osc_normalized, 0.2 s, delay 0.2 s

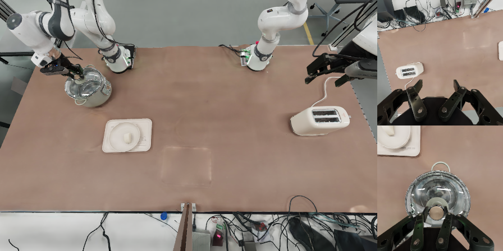R 241 -669 187, 0 0 -100, 13 -99 0, 46. L 533 448 515, 3 1 -100, -13 -99 -1, 84. Camera 827 29 935, -34 -2 -94, 0 100 -2

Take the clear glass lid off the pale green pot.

[0.002, 0.007, 0.095, 0.000, 0.000, 0.000, 0.87, 0.000, 0.000, 0.000, 0.000, 0.000, 0.000, -0.99]
